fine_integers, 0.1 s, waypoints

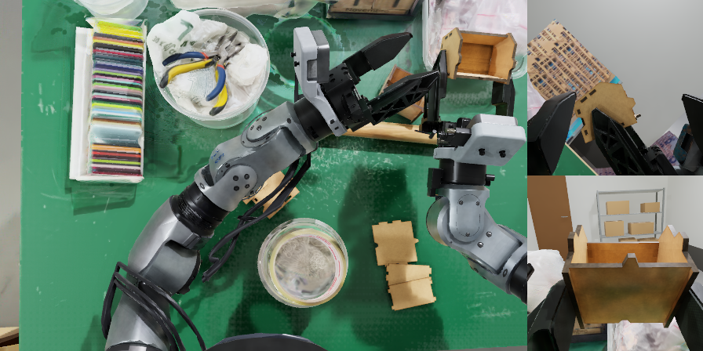R 376 -216 173, 98 -10 19, -9 -99 -7, 59. L 368 -144 208, 41 -84 36, -75 -8 66, 78. Camera 162 12 742, 16 0 -99, -2 -100 0
37571,-21638,17251,19738,-1654,24065,5866,36826,-14450,20831,12583,-2147,10784,7846

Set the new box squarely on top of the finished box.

37550,-18526,12456,22025,-4354,19532,3966,38006,-10995,24168,12397,-2470,10823,7990
